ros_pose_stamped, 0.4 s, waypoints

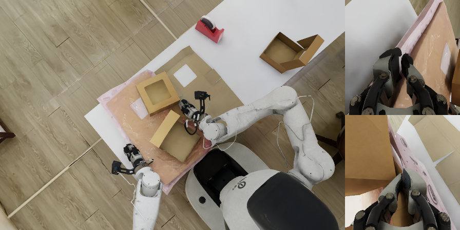R 537 -71 153, 88 7 -47, -37 -54 -76, 0. L 549 264 150, 83 -8 -55, 41 -58 71, 0. Camera 422 77 1420, 8 -6 -100, -67 -74 0
right_pose: {position: {x: 0.5373, y: -0.0713, z: 0.1527}, orientation: {x: -0.761, y: 0.397, z: -0.436, w: 0.270}}
right_gripper: {position: 0.0000}
left_pose: {position: {x: 0.5489, y: 0.2635, z: 0.1498}, orientation: {x: 0.791, y: 0.386, z: 0.405, w: 0.249}}
left_gripper: {position: 0.0000}

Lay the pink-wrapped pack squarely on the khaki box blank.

right_pose: {position: {x: 0.5275, y: -0.0814, z: 0.1731}, orientation: {x: -0.761, y: 0.379, z: -0.428, w: 0.307}}
left_pose: {position: {x: 0.5387, y: 0.1828, z: 0.1677}, orientation: {x: 0.792, y: 0.368, z: 0.392, w: 0.289}}
